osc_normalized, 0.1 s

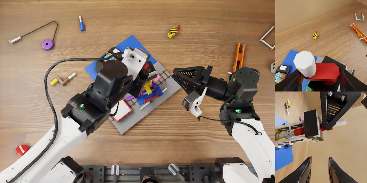R 289 -91 248, 42 91 -8, 24 -2 97, 23. L 312 17 264, 71 -50 -49, -58 -82 0, 44. Camera 29 21 890, 31 1 -95, -1 -100 -1

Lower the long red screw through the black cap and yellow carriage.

[0.000, 0.000, 0.000, 0.000, 0.000, 0.000, 0.48, -0.001, 0.001, -0.002, 0.007, 0.003, -0.002, -0.33]
